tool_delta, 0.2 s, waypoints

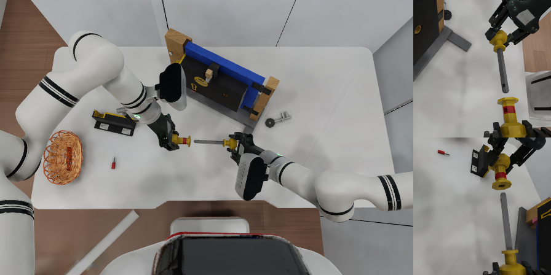R 82 714 169, -46 74 49, 13 -49 86, 34. L -82 673 172, 30 93 -21, 7 -24 -97, 34. Camera 872, 1 97 25, 100 -1 0

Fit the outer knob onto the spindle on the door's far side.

R518504500498506519466 L500500500500500500466
